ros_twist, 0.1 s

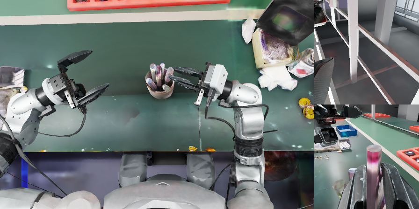R 288 -27 182, 33 94 3, 94 -33 -2, 13. L 291 143 222, 47 -88 4, 88 47 -7, 82. Camera 156 -9 701, 12 4 -99, -1 -100 -4

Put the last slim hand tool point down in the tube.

right_twist: {linear: {x: 0.001, y: -0.002, z: -0.021}, angular: {x: 0.00, y: 0.00, z: 0.00}}
right_gripper: {position: 0.000}
left_twist: {linear: {x: 0.000, y: 0.000, z: 0.000}, angular: {x: 0.00, y: 0.00, z: 0.00}}
left_gripper: {position: 0.082}
